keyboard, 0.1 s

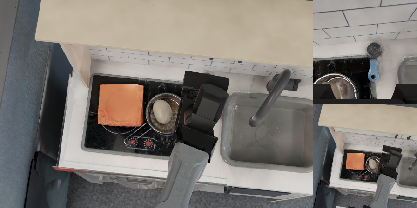R 85 1170 234, 4 82 57, 99 6 -16, 31. Camera 1217, 0 98 22, 100 0 0

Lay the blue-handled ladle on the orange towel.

> d1 r1 w1 i1 l1
